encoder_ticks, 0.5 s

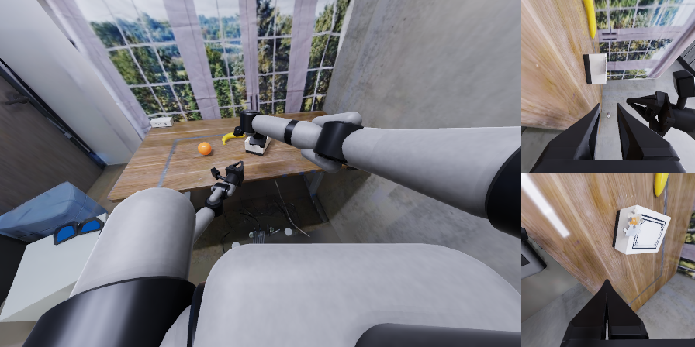R joints -62 -16 -58 -46 -20 61 -47, 659 55 159, 45 -11 -89, 87 -20 46, 0. L joints 8 39 -20 -111 116 -7 -10, 581 146 93, 95 -30 0, 0 0 100, 26. Torso joints 708. Base. Camera 63 63 570, 69 -1 -72, -1 -100 1
1347,1870,1392,1529,1823,2741,1515,0,2138,2488,1819,783,3363,1972,1935,26,708,0,0,2048

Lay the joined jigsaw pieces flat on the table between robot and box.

1346,1870,1392,1529,1823,2741,1515,0,2138,2488,1819,783,3363,1972,1935,26,708,22,10,2037
